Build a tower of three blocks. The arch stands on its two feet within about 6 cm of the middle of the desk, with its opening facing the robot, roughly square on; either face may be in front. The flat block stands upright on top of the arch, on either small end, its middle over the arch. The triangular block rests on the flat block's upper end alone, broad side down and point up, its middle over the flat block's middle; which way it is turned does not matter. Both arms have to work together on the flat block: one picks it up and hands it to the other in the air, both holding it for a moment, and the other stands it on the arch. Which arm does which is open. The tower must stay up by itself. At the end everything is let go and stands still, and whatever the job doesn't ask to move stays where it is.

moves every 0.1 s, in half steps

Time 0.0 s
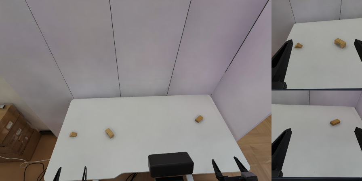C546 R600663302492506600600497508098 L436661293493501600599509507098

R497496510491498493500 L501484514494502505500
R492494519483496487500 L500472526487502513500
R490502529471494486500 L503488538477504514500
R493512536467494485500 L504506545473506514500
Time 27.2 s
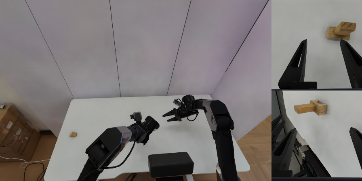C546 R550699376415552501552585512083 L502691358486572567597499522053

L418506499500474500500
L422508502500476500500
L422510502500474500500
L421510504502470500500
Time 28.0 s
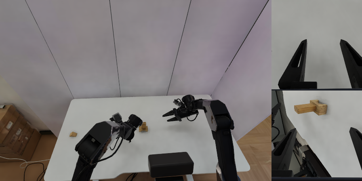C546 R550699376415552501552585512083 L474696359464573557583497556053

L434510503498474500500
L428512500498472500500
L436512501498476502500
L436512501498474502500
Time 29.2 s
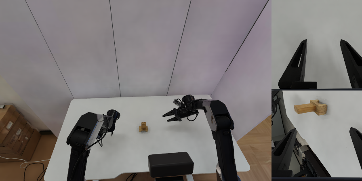C546 R550699376415552501552585512083 L437704359441576529542499591053

L431512504500476500500
L427512504500474500500
L425512504500472500500
L423512504500474500500
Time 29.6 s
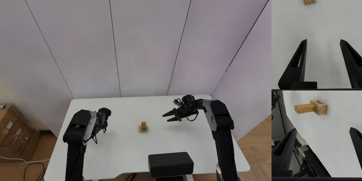C546 R550699376415552501552585512083 L423707359437576518526499596053

L427512504500478500500
L434510503500480500500
L450508504500484500500
L459506505500488500500
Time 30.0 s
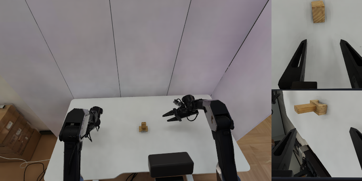C546 R550699376415552501552585512083 L412709359436576510514500599053

L466504503500492500500
L468504503500492500500
L474502504502494498500
L480502504500496500500
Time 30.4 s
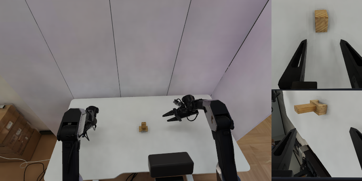C546 R550699376415552501552585512083 L407710359436576506509500600053

L482502503500496500500
L482502505
L482500503500496500500
L482500503
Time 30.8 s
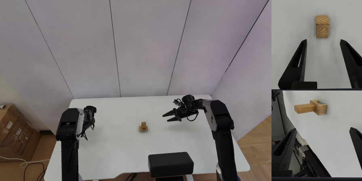C546 R550699376415552501552585512083 L404711359436576505507500600053

L488500505
L494498502
L498498502
hold
L500498504
L498498502
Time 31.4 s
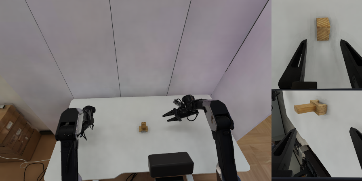C546 R550699376415552501552585512083 L403711359436576504506500600053

L498498502
hold
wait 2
L488516503
L478528504500498500500
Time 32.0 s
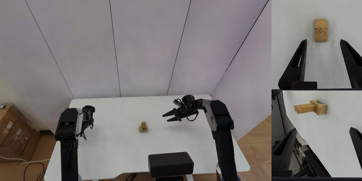C546 R550699376415552501552585512083 L401712360436576505507499600053

L474534502
L478530500
L488518501
L490514499
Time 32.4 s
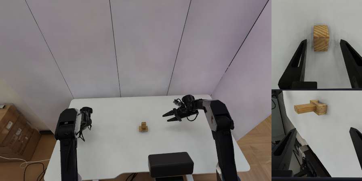C546 R550699376415552501552585512083 L398716361436576504506499600053

L490514499
L488516497
L490516497
L490514497
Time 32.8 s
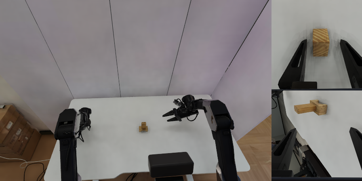C546 R550699376415552501552585512083 L396719361436576504506499600053

L490514497
L492512497
L496508496500500500460
L500504496500500500460
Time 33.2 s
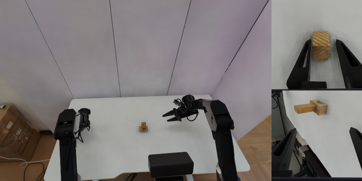C546 R550699376415552501552585512083 L394720361436576504506499600040

L500502496498500500460
L500502498498500500477
L500500500500500500477
L500500498500500500477
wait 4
L512472501
